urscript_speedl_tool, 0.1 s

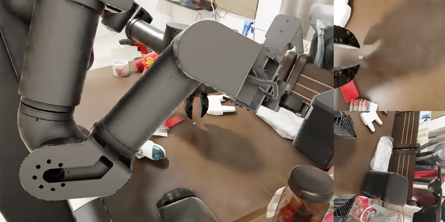R 261 325 512, 56 58 59, 72 3 -70, 105. L 105 550 784, 1 100 1, -97 1 -26, 33. Camera 598, 0 56 83, 100 1 0

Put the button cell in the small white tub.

speedl(in_tool([0.000, 0.000, 0.000, 0.00, 0.00, 0.00]), a=5) # right
rq_move(0) # right
speedl(in_tool([-0.001, -0.007, 0.033, 0.00, 0.00, 0.00]), a=5) # left
rq_move(177) # left
